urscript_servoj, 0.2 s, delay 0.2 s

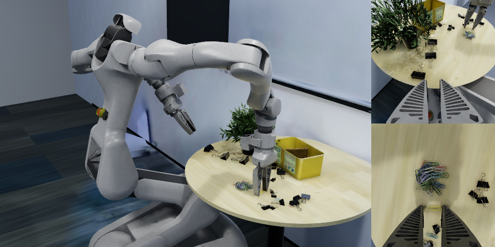R joints 50 -62 -153 -121 15 -26 48, 251 -297 15, 0 -1 -100, 94 35 0, 45. L joints 121 65 -42 -153 -62 58 -13, 186 159 112, 40 -48 -78, -76 -64 0, 29. Base. Camera -654 -1492 819, 41 84 -34, 90 -44 0
servoj([0.8744, -1.0830, -2.6648, -2.1190, 0.2542, -0.4562, 0.8370]) # right
rq_move(160) # right
servoj([2.1189, 1.1341, -0.7304, -2.6641, -1.0857, 1.0204, -0.2268]) # left
rq_move(193) # left
set_base([0.000, 0.000, 0.0000])

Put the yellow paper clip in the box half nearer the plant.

servoj([0.8731, -1.0856, -2.6632, -2.1135, 0.2542, -0.4465, 0.8381]) # right
rq_move(175) # right
servoj([2.1190, 1.1337, -0.7308, -2.6657, -1.0857, 1.0227, -0.2254]) # left
rq_move(192) # left
set_base([0.000, 0.000, -0.0041])
